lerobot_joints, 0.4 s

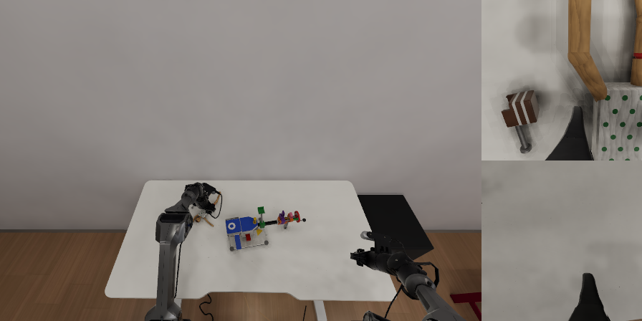R joints -24 68 -21 28 25 -38, 220 -358 184, 41 0 -91, -16 -98 -7, 42. L joints -1 146 -107 -7 44 34, 510 275 23, 15 -9 -99, -53 -85 0, 58. Camera -49 76 1019, 67 2 -75, 1 -100 -2
{"right_j1.pos": -24.0, "right_j2.pos": 68.2, "right_j3.pos": -21.1, "right_j4.pos": 28.5, "right_j5.pos": 24.6, "right_j6.pos": -37.9, "right_grip.pos": 42, "left_j1.pos": -1.1, "left_j2.pos": 145.9, "left_j3.pos": -106.8, "left_j4.pos": -7.1, "left_j5.pos": 44.3, "left_j6.pos": 34.4, "left_grip.pos": 58}

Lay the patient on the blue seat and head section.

{"right_j1.pos": -24.0, "right_j2.pos": 68.2, "right_j3.pos": -21.1, "right_j4.pos": 28.5, "right_j5.pos": 24.6, "right_j6.pos": -37.9, "right_grip.pos": 43, "left_j1.pos": -1.1, "left_j2.pos": 146.2, "left_j3.pos": -106.5, "left_j4.pos": -7.3, "left_j5.pos": 43.5, "left_j6.pos": 34.5, "left_grip.pos": 43}
